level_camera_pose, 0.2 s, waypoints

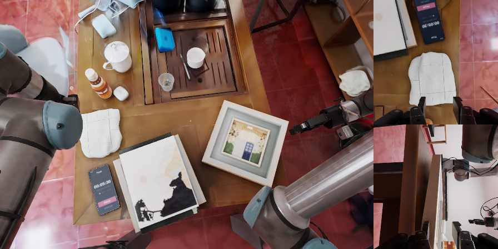R 398 795 230, -94 14 -31, -14 -99 -2, 38. L -350 619 229, 0 100 1, -99 0 -13, 43. Camera 851, 0 95 30, 100 0 0
R600699308406514469486401498038 L412655307500600501401500487043

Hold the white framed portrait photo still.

R599702307406513469487401498038
